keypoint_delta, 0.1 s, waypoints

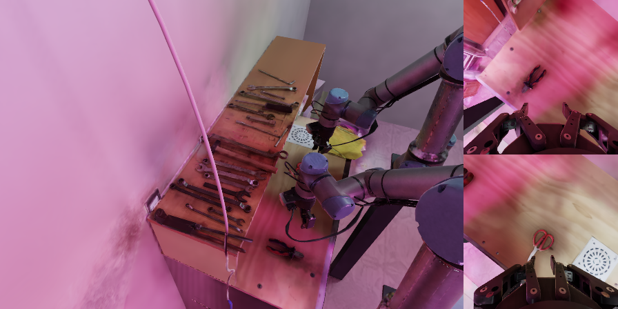R 397 957 899, -3 100 -1, -24 0 97, 37. L 250 934 539, 3 100 0, -28 1 96, 78. Camera 1092, 0 74 67, 100 0 0

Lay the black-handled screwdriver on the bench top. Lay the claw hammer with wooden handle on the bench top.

R521410513527500502469500486 L521390539484499449512501555
